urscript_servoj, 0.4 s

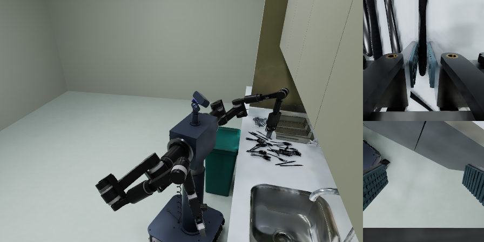R joints 42 -16 -121 98 116 -24, 344 -493 63, 27 2 -96, 63 -76 16, 84. L joints -24 14 -84 87 -118 18, 415 552 17, -8 2 -100, 45 89 -1, 11. Torso joints 97. Base. Head 47 35. Camera 634 -1166 1005, -44 76 -47, 86 50 0
servoj([0.7370, -0.2864, -2.1112, 1.7155, 2.0168, -0.4163]) # right
rq_move(0) # right
servoj([-0.4211, 0.2407, -1.4691, 1.5221, -2.0661, 0.3185]) # left
rq_move(222) # left
set_torso([0.097])
set_base([0.000, 0.000, 0.0000])
set_head([0.8133, 0.6095])

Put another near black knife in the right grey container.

servoj([-0.4309, 0.2502, -1.4603, 1.5202, -2.0778, 0.3245]) # left
rq_move(228) # left
set_base([0.000, 0.000, -0.0004])
set_head([0.8110, 0.6081])
